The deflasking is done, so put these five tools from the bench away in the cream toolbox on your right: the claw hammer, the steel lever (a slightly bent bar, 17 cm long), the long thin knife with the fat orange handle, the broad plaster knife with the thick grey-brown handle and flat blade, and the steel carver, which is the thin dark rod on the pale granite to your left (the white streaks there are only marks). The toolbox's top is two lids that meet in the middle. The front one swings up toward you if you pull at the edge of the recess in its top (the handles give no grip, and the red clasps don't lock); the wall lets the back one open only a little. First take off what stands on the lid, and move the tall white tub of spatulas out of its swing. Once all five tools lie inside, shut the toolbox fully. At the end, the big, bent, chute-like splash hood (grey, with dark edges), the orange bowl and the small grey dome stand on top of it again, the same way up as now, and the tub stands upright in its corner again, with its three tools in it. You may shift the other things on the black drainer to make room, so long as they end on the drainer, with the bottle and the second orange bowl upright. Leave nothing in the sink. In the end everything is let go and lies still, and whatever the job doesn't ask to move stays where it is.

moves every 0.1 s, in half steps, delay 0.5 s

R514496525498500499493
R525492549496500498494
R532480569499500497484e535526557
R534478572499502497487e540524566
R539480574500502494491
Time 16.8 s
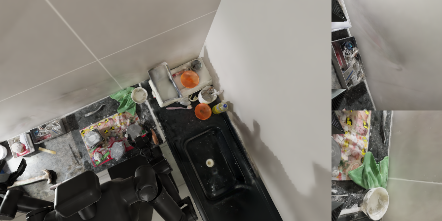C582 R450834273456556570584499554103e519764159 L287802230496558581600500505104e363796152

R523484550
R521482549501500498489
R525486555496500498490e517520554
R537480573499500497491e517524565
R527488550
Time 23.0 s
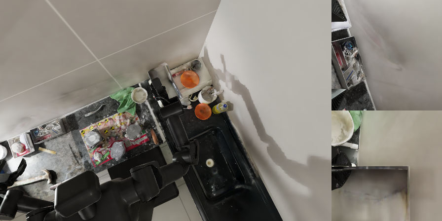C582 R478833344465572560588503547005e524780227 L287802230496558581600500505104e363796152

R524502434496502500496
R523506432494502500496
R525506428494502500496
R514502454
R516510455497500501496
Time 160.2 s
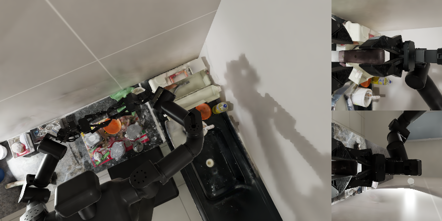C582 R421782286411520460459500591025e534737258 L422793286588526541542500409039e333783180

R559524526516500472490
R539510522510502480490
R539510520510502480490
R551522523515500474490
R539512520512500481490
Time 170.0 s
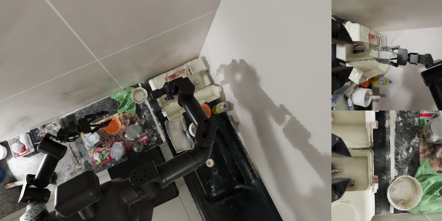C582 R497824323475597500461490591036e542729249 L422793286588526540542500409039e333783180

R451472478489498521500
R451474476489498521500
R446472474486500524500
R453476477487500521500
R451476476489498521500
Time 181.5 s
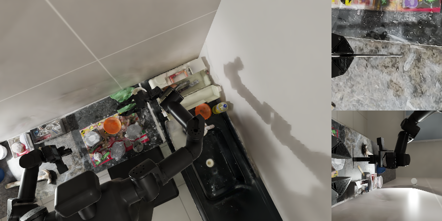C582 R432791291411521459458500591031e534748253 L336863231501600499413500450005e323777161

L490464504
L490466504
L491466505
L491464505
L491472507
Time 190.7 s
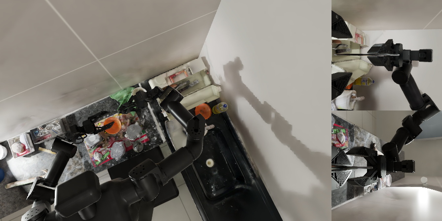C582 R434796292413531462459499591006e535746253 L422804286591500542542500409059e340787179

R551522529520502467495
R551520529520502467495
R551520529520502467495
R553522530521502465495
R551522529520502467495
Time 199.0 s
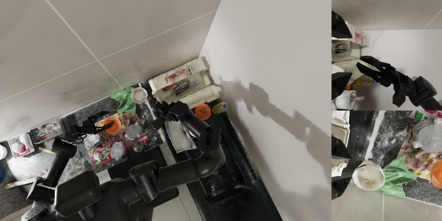C582 R480822307450581532441442556030e547709238 L422804286591500542542500409059e340787179

R452496454508476527505
R450496452508476527505
R452496454510478528506
R450496452510476528500
R450496452508476527505
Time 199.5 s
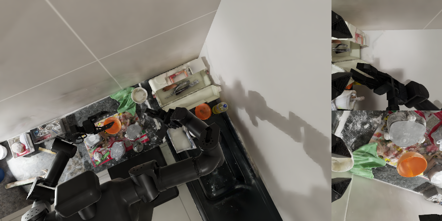C582 R468820294426563525447423536035e548714239 L422804286591500542542500409059e340787179

R450494454508476527500
R449494456510476528505
R448492457510476528500
R448492457510476528500
R450490463510478528500
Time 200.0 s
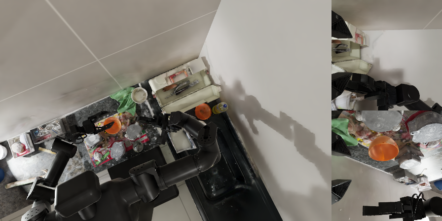C582 R455819282409541511462409517041e547725242 L422804286591500542542500409059e340787179

R468492478506486517500
R474492485506490513505
R474492483507488516500
R473494481505488515500
R480494485504492510500
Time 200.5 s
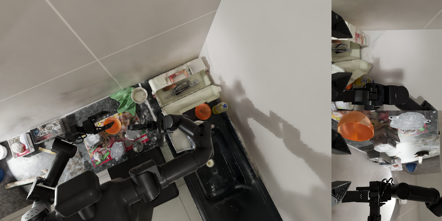C582 R442817269402517492482402502046e543739244 L422804286591500542542500409059e340787179

R486494492503494508500
R488496493501494507500e493522495
R490496494501494507500e493522495
R490496492501496507500
R491498490501496507500
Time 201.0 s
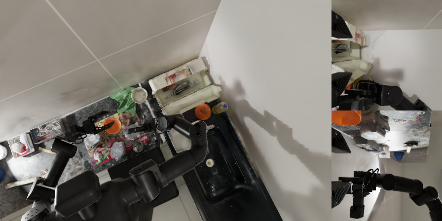C582 R435816263402506482495400495050e540747246 L422804286591500542542500409059e340787179

R489498489501496507500
R493498495
hold
hold
hold
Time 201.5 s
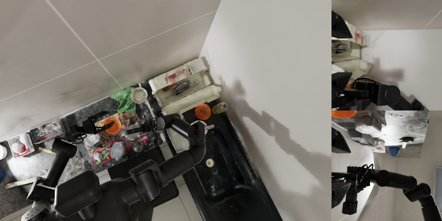C582 R432816261403501477501400493050e538751245 L422804286591500542542500409059e340787179

hold
L489500506496496498500e500500496
L458500524490484494500e496502483
L413504545480466485500e490502466
L366516554469450481500e485500446
L325534548461440480500e481498430
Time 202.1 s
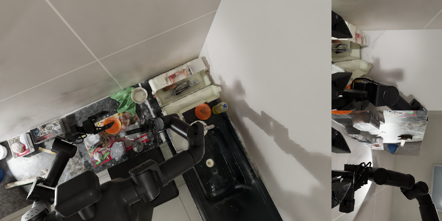C582 R431815260403499475503400492050e537753246 L422804286591500542542500409059e340787178

L294548529455436478500e479494418
L278566499449434477500e476486410
L277576464443436481500e474478405
L292580429441444485500e473468403
L316570400444452488500e474460405
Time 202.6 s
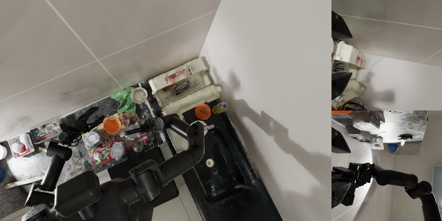C582 R431815260403499475503400493050e537753246 L401805296576500565564479426059e338787171

L349560378444460495500e474452410
L385544367447472498500e475448419
L420524368452482502500e475444429
L444512376457490506500e476444441
L467502390462498508500e480448453
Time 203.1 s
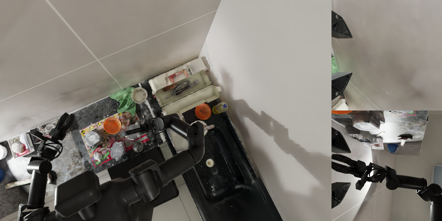C582 R431815260403499475503400493050e537753246 L348822291533529590582444488059e332782150

L481498408469502507500e484456465
L491494432478502506500e488466476
L495496459487502506500e493480484
L499500482495502502500e498492495
L500500496
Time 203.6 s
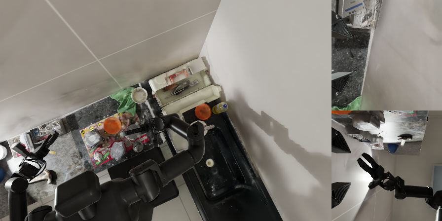C582 R431815260403499475503400493051e537753246 L325829260516566574580448529059e325770133

hold
hold
hold
L495504496498498499500e500500500
L479514489493490497500e497498501
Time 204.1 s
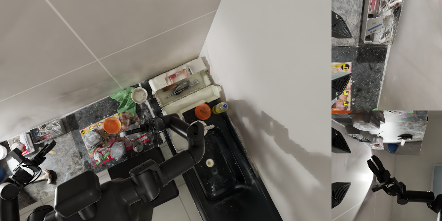C582 R431815260403499475503400493051e537753246 L323829248514576564582455535059e323764128

L453528477486480492500e495494502
L432540466480472490500e490492504
L414550450475464488500e489490506
L403554435471456486500e487488506
L396556421468452483500e486486507
L396556404464448481500e484484508
L396548393461446480500e483482510
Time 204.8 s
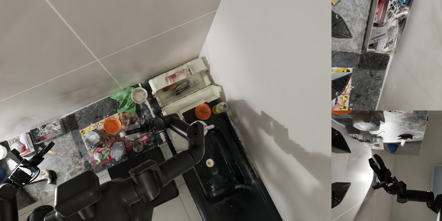C582 R431815260403499475503400493051e537753246 L317832244511580559577455546059e322763128

L407538384462446476500e483482510
L414528383464446477500e483482510
L424518383466448478500e485484509
L438506391470452477500e486484507
L451496402475456477500e488484508
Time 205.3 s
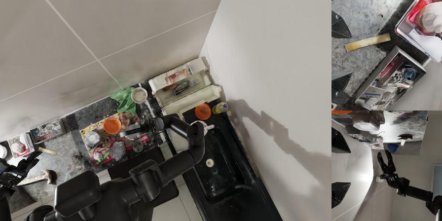C582 R431815260403499475503400493051e537753246 L293845225505592538542464583059e319760130

L464492414480462481500e489486506
L471490432484470485500e492490503
L482490448488478487500e494492504
L488492471492486493500e496496505
L494498489e497498501
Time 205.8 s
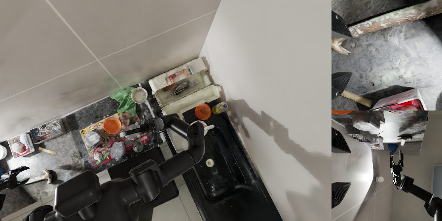C582 R431815260403499475503400493051e537753246 L276850196516598513494487599059e315756132

hold
hold
hold
hold
hold
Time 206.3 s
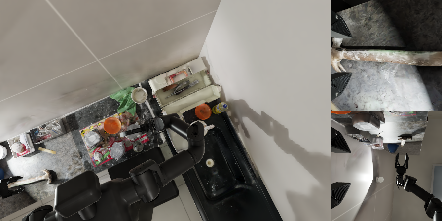C582 R431815260403499475503400493051e537753246 L271847183525597507473500596059e314753133

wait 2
L502510501
L506522502502502501500
L510530502
L513532501501504498500
L510526502
L509524506500500500493
L509526506500500500493
L512530503501502498494
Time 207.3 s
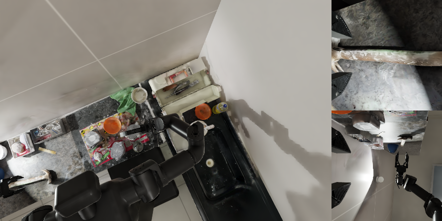C582 R431815260403499475503400493051e537753246 L271850183524597507473500596059e314754134

L511528505
L510526506
L510524506
L509522504
L507520503
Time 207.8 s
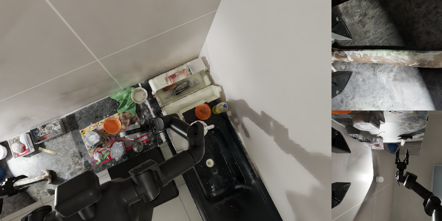C582 R431815260403499475503400493051e537753246 L273857183525597506474500597054e314757136

L507518503
L507514503
L507512503
L507514503
L507514503
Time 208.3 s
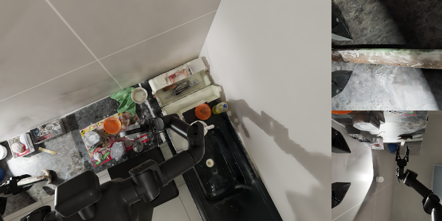C582 R431815260403499475503400493051e537753246 L274863184525597507475500597052e315761139

L507512503
L506510502
L506510500
L506510500
L506510500
